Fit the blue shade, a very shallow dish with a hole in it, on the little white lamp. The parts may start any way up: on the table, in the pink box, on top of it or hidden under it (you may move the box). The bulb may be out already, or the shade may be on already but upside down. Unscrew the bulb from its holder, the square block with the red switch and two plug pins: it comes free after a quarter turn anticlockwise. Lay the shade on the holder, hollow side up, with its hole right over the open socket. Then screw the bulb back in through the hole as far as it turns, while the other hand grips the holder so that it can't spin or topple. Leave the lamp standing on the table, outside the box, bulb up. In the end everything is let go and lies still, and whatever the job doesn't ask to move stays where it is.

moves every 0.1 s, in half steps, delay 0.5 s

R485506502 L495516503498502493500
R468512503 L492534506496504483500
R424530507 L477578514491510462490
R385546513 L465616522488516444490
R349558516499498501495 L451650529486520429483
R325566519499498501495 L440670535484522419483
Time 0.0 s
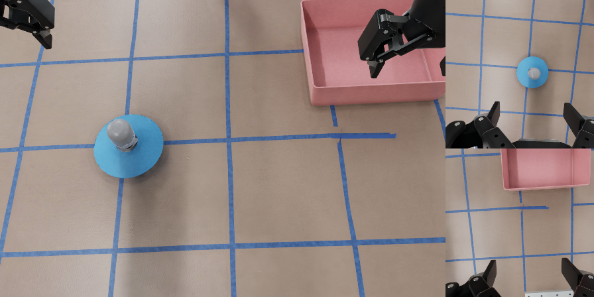C566 R558609323502600503600498499088 L430600329503599513600496509087

R310566522499496501494 L433682537485522414482
R302566522 L429686538485522412486
R297568521500498500495 L427690540486520410483
R294568521501498501500 L429692538486520410486
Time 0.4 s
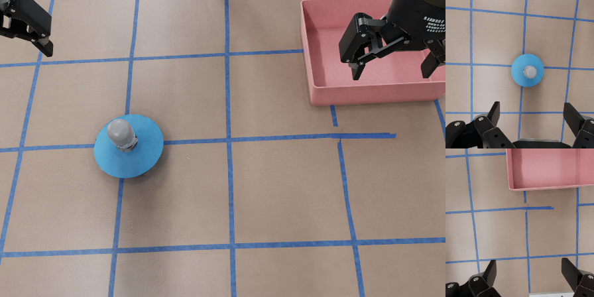C566 R549613324502600502600498499088 L427610331519598508598481505081

R296568520 L434694538489518407485
R296570520500498503500 L440694538490518406487
R296572520 L454692534490518403491
R296574520 L466690529488518402494
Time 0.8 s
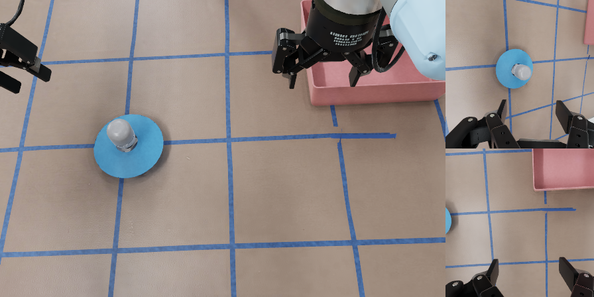C566 R527621327501600502600499500083 L420633336552585497585448498066

R296578520499498501495 L484666524489514410500
R296580520499496501495 L500646516491512417500
R300586518499496501494 L506610511493508435500
R303590518 L510580506496506451500
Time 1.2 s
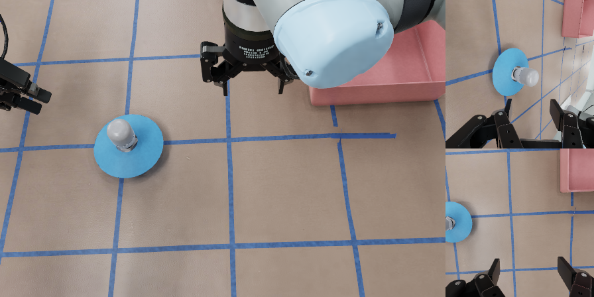C566 R503630329501600502600499501080 L412656340580559487559419496053

R310598516 L507550504498504469500
R315604516 L506530502497502482500
R338602514 L503516503499500492500
R358598513 L501508501
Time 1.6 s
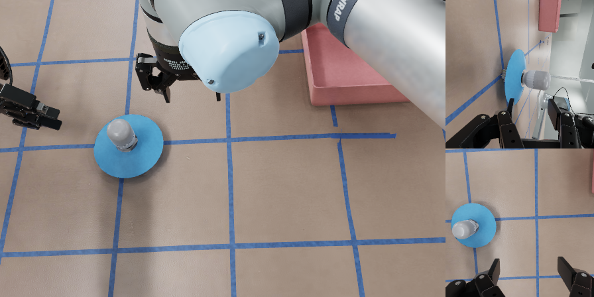C566 R479639332500600501600500502077 L411676342595525479525403497050

R391580508
R418562505
R446540503
R467524501
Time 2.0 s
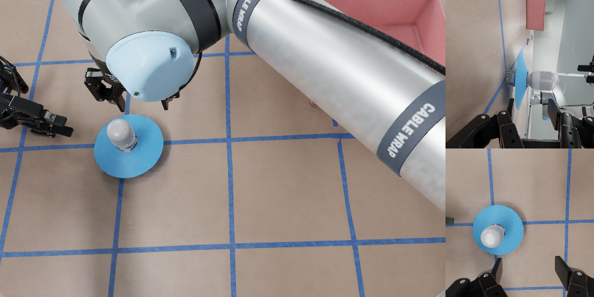C566 R457651335500600501600500502074 L412682343597512477512401498050

R482512500
R489506498
R493502499
R494500498
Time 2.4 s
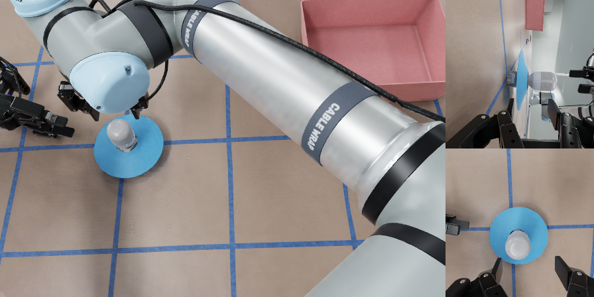C566 R445660336500600501600500502074 L412682343597512478512401498050

R496500499
hold
hold
hold
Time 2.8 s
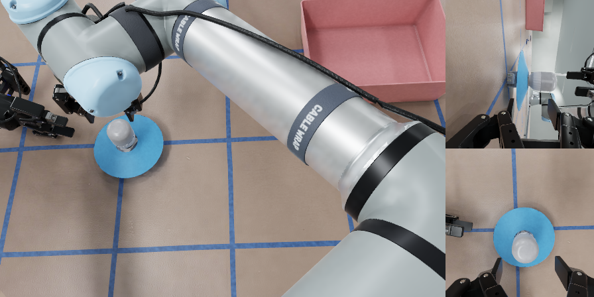C566 R443661336500600501600500502074 L412682343597512478512401498050

hold
hold
R501510501
R501518501
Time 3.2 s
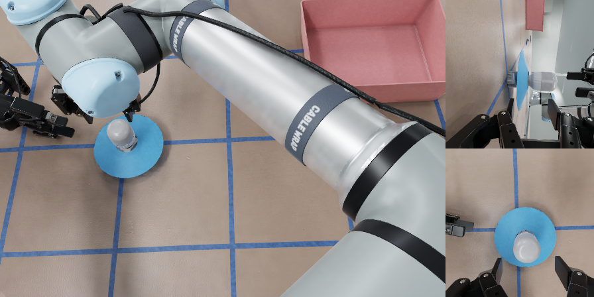C566 R442661336499600501600500503074 L412682343597512478512401498050

R503540500499498499500
R503560500
R503570500
R503574500
R503570500
R503564500
R504552501
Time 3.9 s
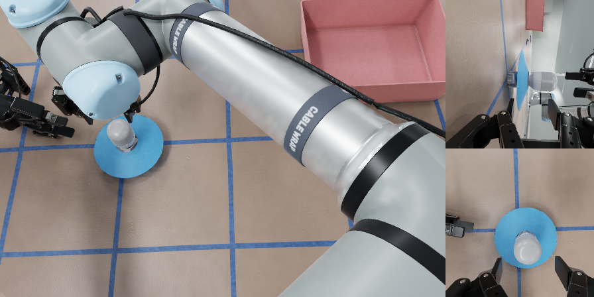C566 R442664336500600501600500503074 L412682343597512478512401498050

R504540501
R504528501499500499460
R504518501499500499460
R504510501499500499460
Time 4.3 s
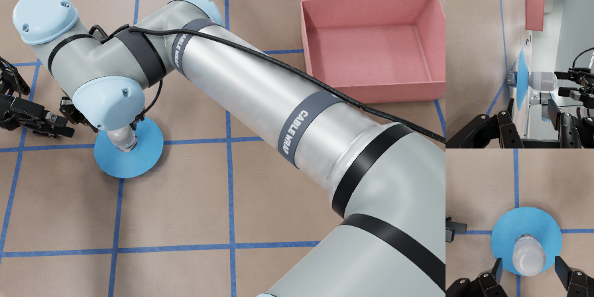C566 R442672336500600501600500504074 L412682343597512478512401498050

R504506501
R504504501500500500460
R504502501500500500460
R504502501500500500460
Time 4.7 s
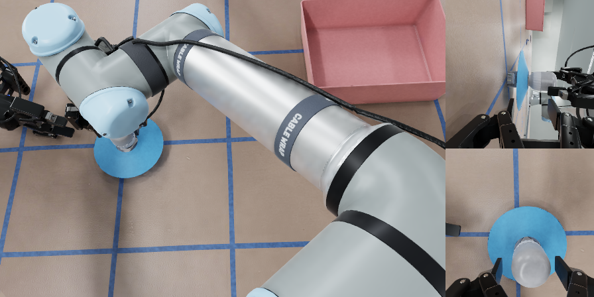C566 R442677336500600501600500504074 L412682343597512478512401498050

R504502501500502500460
R504502501500502500460
hold
hold
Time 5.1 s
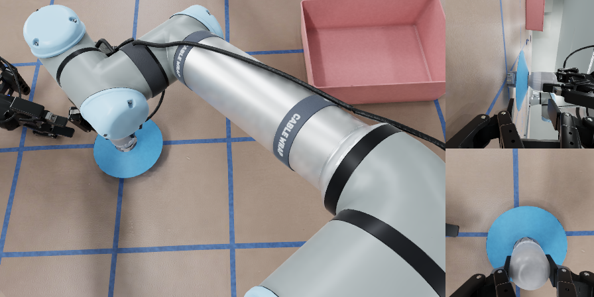C566 R442677336500600500600500504050 L412682343597512478512401498050

hold
hold
hold
hold
R503502500500498500490
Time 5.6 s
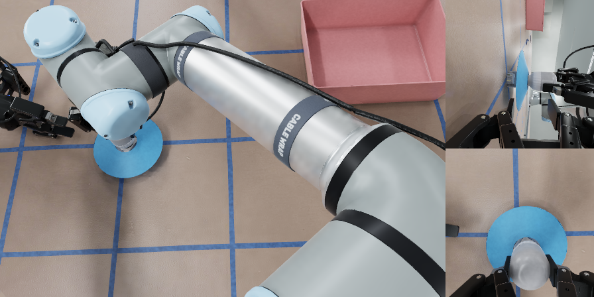C566 R442677336500600501600500504050 L412682343597512478512401498050

R503502500500494500490
R503504500500488500490
R503504500499474499490
R503504500499464499490
R503504500499442499490
R503504500499426499490
R503506500499412499490
R503506500499402499490
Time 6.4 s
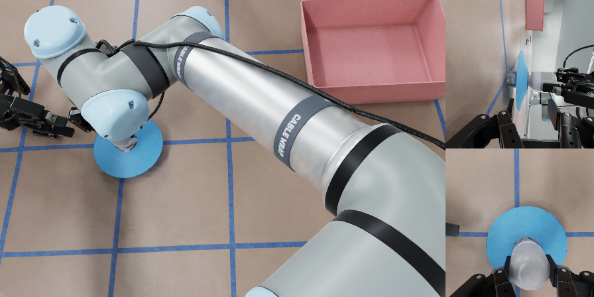C566 R442677336500600501600500507050 L412682343597512478512401498050

R503506500499398499490
R504508498499396499490
R504508498499396499490
R504508498499396499490
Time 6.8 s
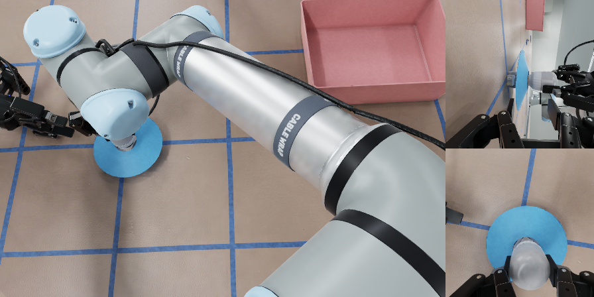C566 R442677336500600501595500532050 L412682343597512478512401498050

R504508498499394499490
R504508498499394499490
R506508500499394499490
R506508500499394499490
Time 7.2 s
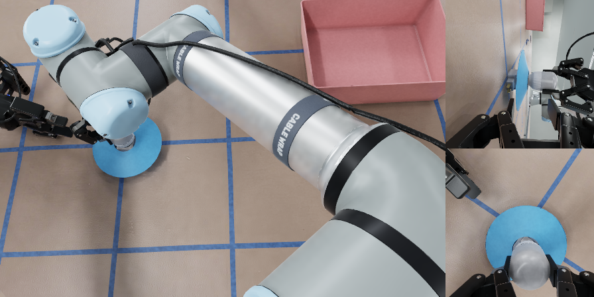C566 R442677336500600501573499568050 L412682343597512478512401498050

R506508500499396499490
R506508500499396499490
R506508500499396499490
R506508500499376499490
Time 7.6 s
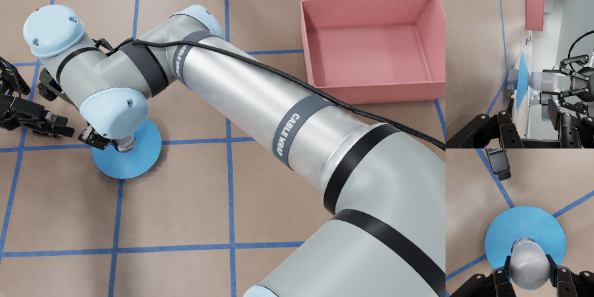C566 R442677336500600501536499593050 L412682343597512478512401498050

R506508500499390499490
R506508500499418499490
R506508500499452499490
R506510500499462499490
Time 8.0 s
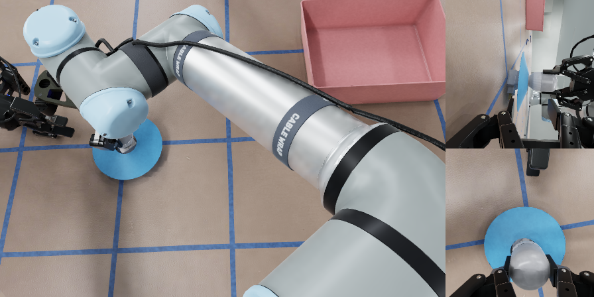C566 R441677336500600501506499600050 L412682343597512478512401498050

R500500500500500500490
R500500500500500500490
R500498500500506500490
R500496500500508500490
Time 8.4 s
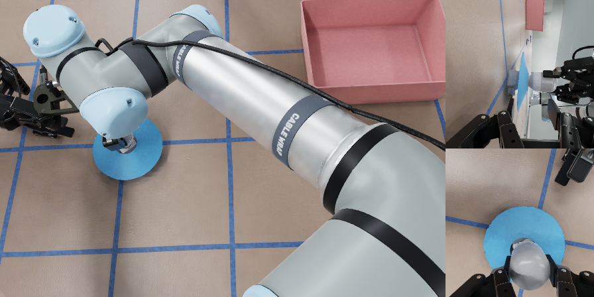C566 R441677336499600501470499595050 L412682343597512478512401498050

R500494500500506500490
R500492500
R500492500
R500494500
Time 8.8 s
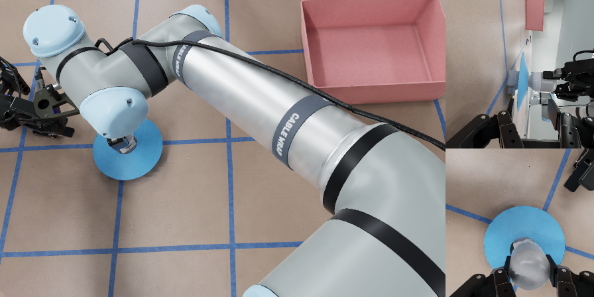C566 R441677336499600501462499593050 L412682343597512478512401498050

R500494500
R500494500
R500494500
R500494500
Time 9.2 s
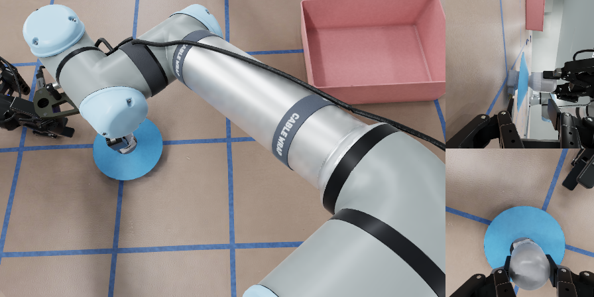C566 R441677336500600500465499594050 L412682343597512478512401498050

R500494500
hold
hold
hold
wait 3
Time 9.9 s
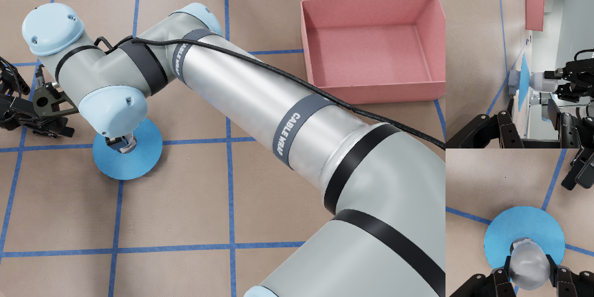C566 R441676336499600501465499594050 L412682343597512478512401498050

R500498500
R500494500
R500480500
R500468500
R499458501
R499454501
R499464501
R499474501
R499484501
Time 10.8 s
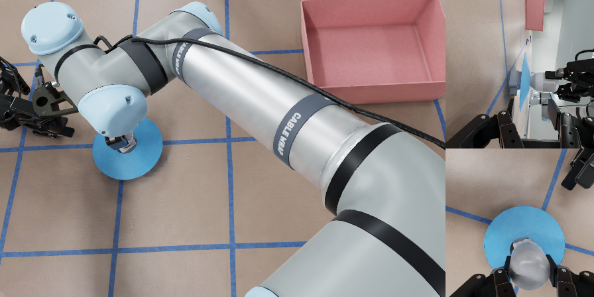C566 R442675336500600500465500594050 L412682343597512478512401498050

R499492501
R499496501
hold
hold
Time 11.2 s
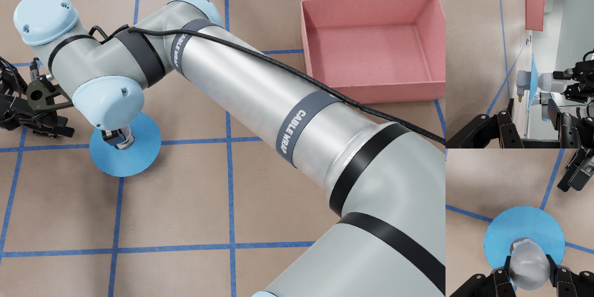C566 R442671336500600500465500594050 L412682343597512478512401498050

hold
hold
R500506500
R500508500
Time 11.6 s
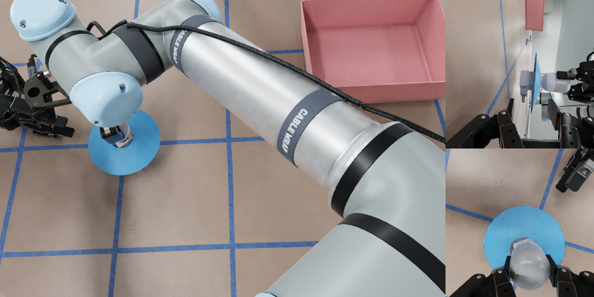C566 R441669336499600500465499594050 L412682343597512478512401498050

R500516500
R501524499
R501532499
R501538499
R501538499
R501536499
R501528499
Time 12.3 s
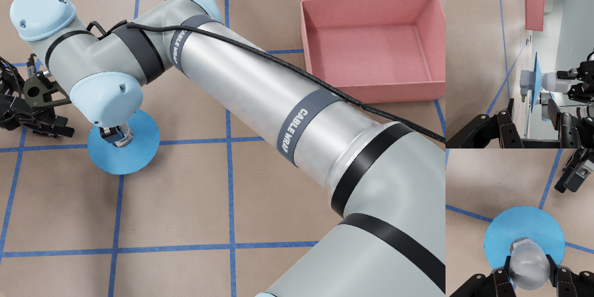C566 R441670336499600501465499594050 L412682343597512478512401498050

R501524499
R501516499
R501512499
R501510499
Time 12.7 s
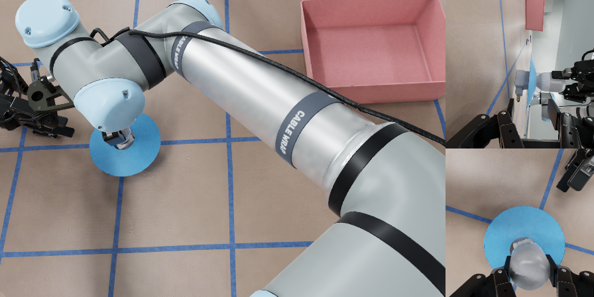C566 R441673336499600501465499594050 L412682343597512478512401498050

R501508499
R501506499
R501504499
hold
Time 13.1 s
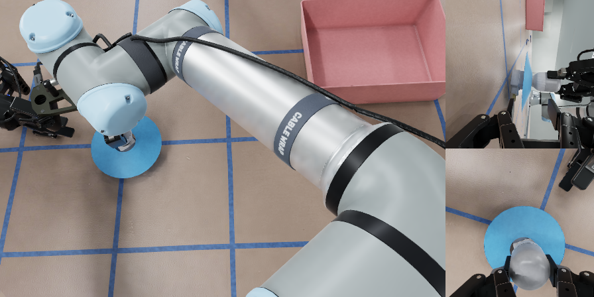C566 R441675336499600501465499594050 L412682343597512478512401498050

hold
hold
hold
hold
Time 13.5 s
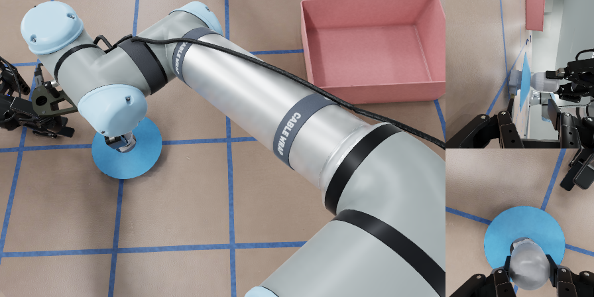C566 R441676336499600501465499594050 L412682343597512478512401498050

hold
R500500500
R500502500
R500504500
R500504500
R500506500
R500506500500494500490
R500508500500488500490
R499508501500474500490
R499508501500462500490
R499506501500448500490
R499506501500438500490
R500506500500430500490
R500506500500426500490
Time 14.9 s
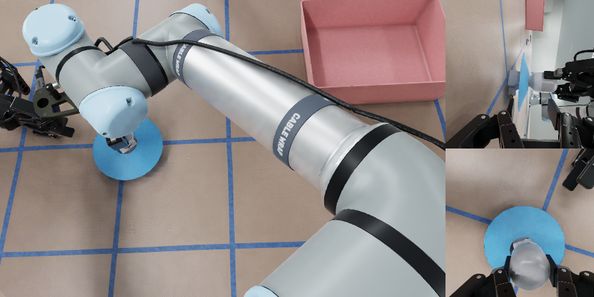C566 R442677336499600500462499592050 L412682343597512478512401498050

R500508500501424499490
R500508500501422499490
R501508501501406499490
R500508500501402499490
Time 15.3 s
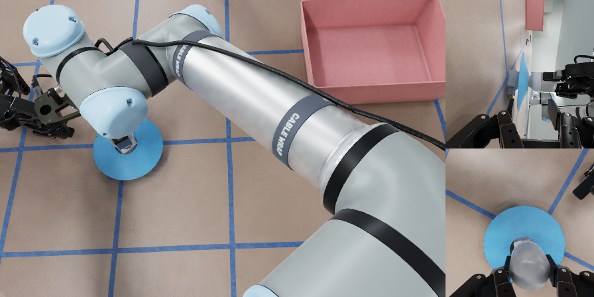C566 R441677336499600500443499582050 L412682343597512478512401498050

R500508500499426499490
R500508497499438499490
R500510497499436499490
R499510499500448500490
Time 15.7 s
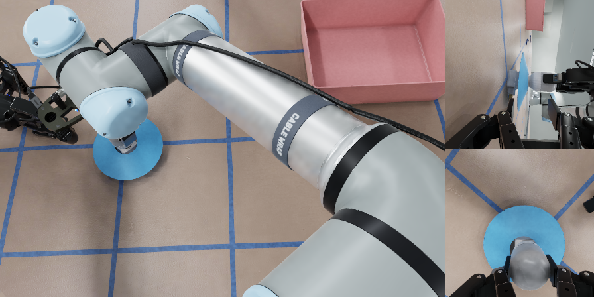C566 R441677336499600501423499564050 L412682343597512478512401498050

R500500500500500500490
R500500500500500500490
R501498499500506500490
R501496499
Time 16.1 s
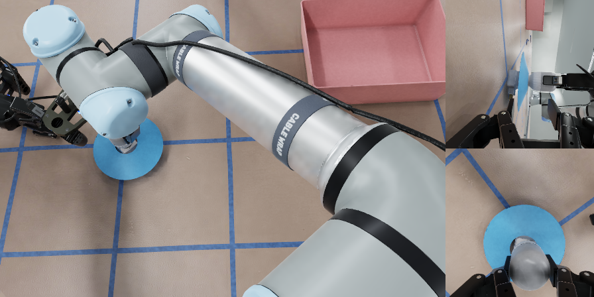C566 R441677336499600500413499549050 L412682343597512478512401498050

R501494499
R501492499
R500492500
R500492500
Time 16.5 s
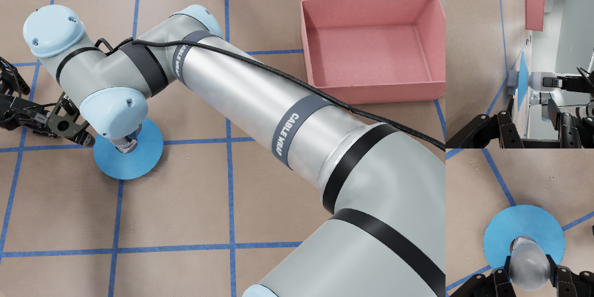C566 R441678336499600501410499543050 L412682343597512478512401498050

R499494501
R499494501
R499494501
R499494501
R499494501
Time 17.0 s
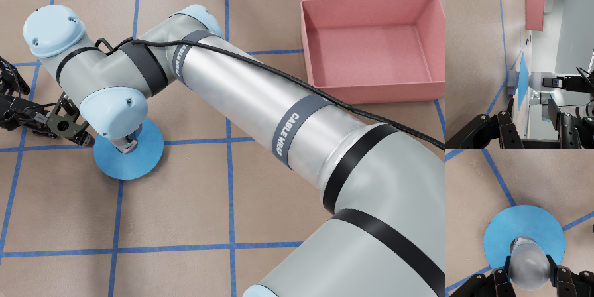C566 R441677336499600500410499543050 L412682343597512478512401498050

R499496501
hold
hold
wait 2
R501498499
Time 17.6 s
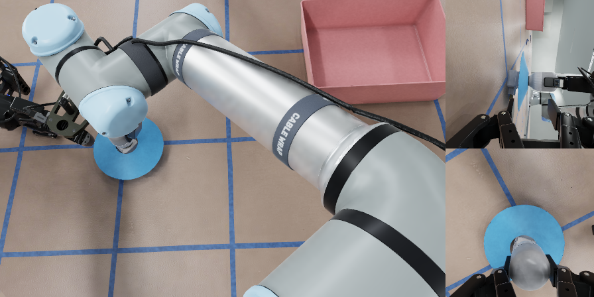C566 R441677336499600500410499543050 L412682343597512478512401498050

R501492499
R501480499
R500468500
R500460500
R500456500
R500466500
R500476500
R500486500
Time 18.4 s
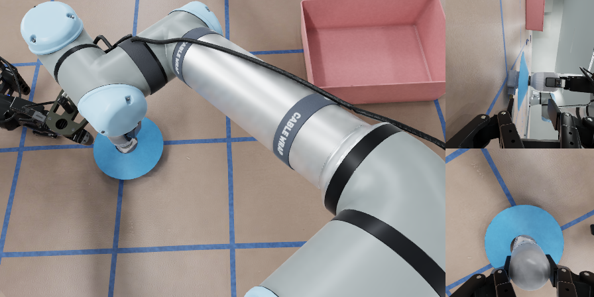C566 R441675336499600500410499543050 L412682343597512478512401498050

R500494500
hold
hold
hold
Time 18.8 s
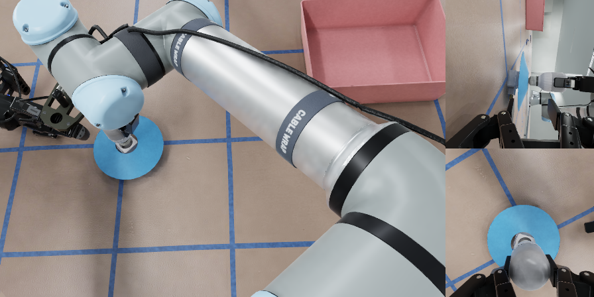C566 R441670336499600500410499543050 L412682343597512478512401498050

hold
R499490499 L498498496500496500500
R499478499 L495496490500492500500
R514442499 L493494481500486500500
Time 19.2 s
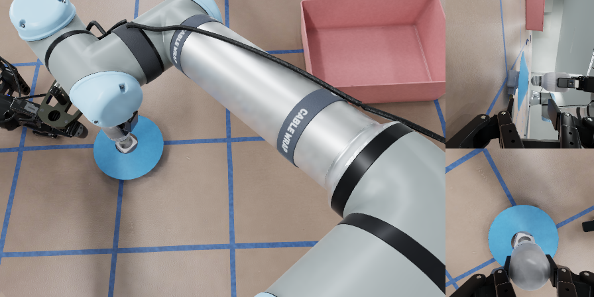C566 R441669336499600500410499543050 L412682343597512478512401498050

R530410500 L490490475500480500500
R574392501 L494490476500480500500
R616384504 L496492480500482500500
R658402509 L498494487500486500500
R683420507 L499496492500492500500
R679442506 L500496497
R666458505
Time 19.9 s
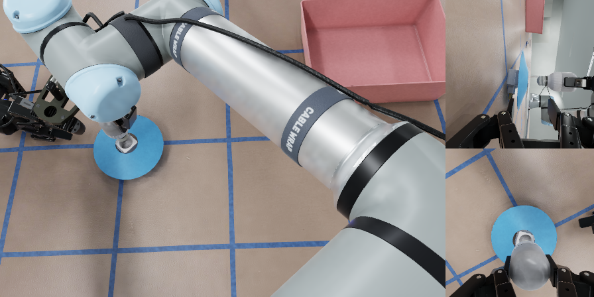C566 R443662335499600501410499543050 L411682340598512484512401499050

R632472505
R601480504
R567488503
R541494502
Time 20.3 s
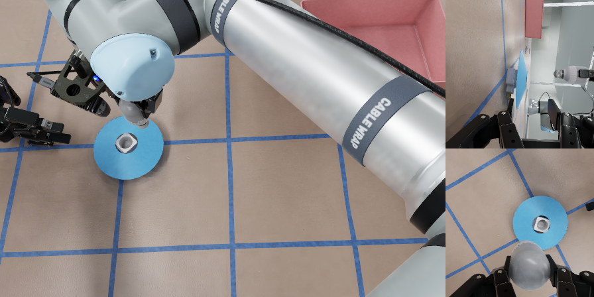C566 R461650336499600501410499543050 L411681339599511489511401500050

R524498503
R513500503
R509500502
R506502502
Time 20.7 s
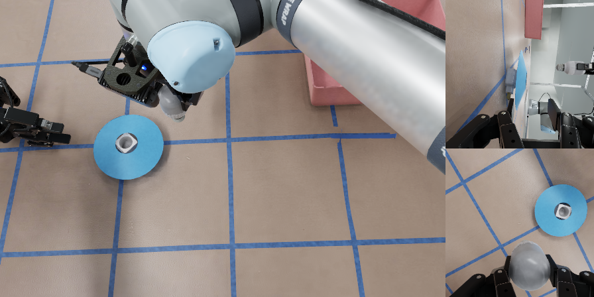C566 R476646337499600501410499543050 L411681339599511489512401500050

R503502503
hold
hold
hold
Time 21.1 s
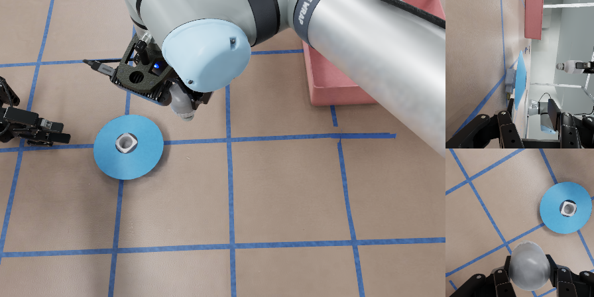C566 R479646337499600501410499543050 L411681339599512489512401500050

hold
hold
L510504498502500504500
L518506497501500508500
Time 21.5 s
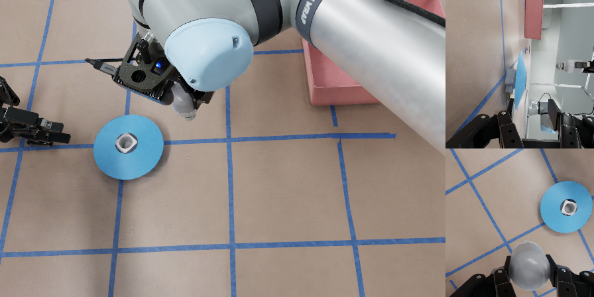C566 R479646337499600501410499543050 L411681339599512489512401499050

L541512493503500518500
L560516492503500527500
L573518490505500531500
L580520491503500532500
L575518491503500524500
L565514493501500517500
L556510494502500510500
L551508494
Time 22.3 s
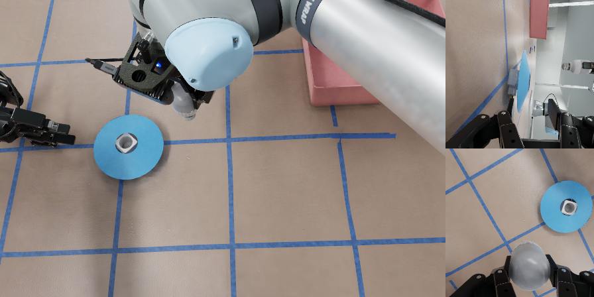C566 R479646337499600501410499543050 L416682338597520489520402499050

L539506495
L531504495
L521500497500498497494
L513496498498498493494
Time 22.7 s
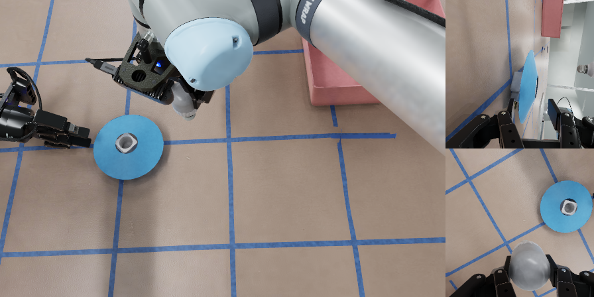C566 R479646337499600501410499543050 L424685337595529489529404497050

L506492500498500487486
L501488499498500485486
L497486500497500482479
L494482500497500479481
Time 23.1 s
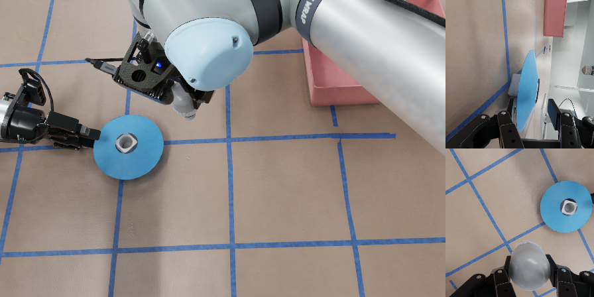C566 R479646337499600501410499543050 L429685337595530489530405497050

L496480499497500476476
L497478500497500473479
L499480499497500473477
L500480500497500476481
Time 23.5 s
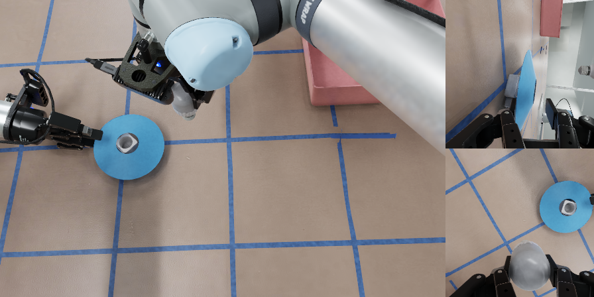C566 R479646337499600501410499543050 L429684337596526489526403498039

L500484500499498480481
L501488501498498485484
L500494500498498490490
L500496500498500493493
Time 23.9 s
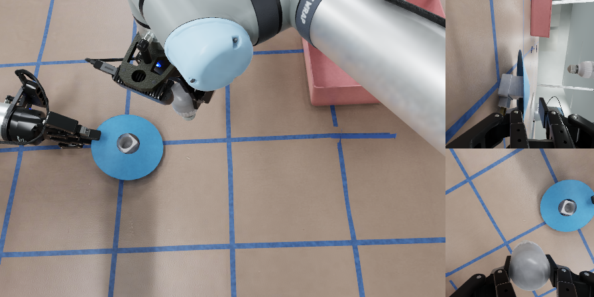C566 R479646337499600501410499543050 L429681337598516489516401499019

hold
hold
hold
hold
